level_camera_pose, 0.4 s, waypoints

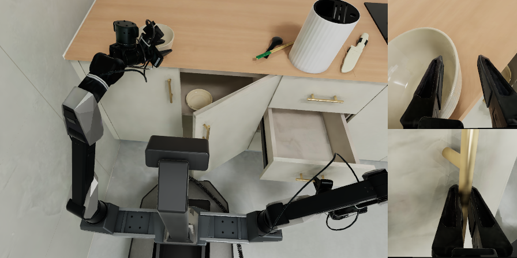R 546 949 336, 6 54 84, -4 84 -54, 10. L -92 519 667, 61 33 72, 61 37 -70, 37. Camera 797, 1 85 53, 100 -2 0
R637737334506554584496584446010 L477630417561533572561537430037

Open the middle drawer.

R637737334506554584495584446030 L477632419562534571560537429000
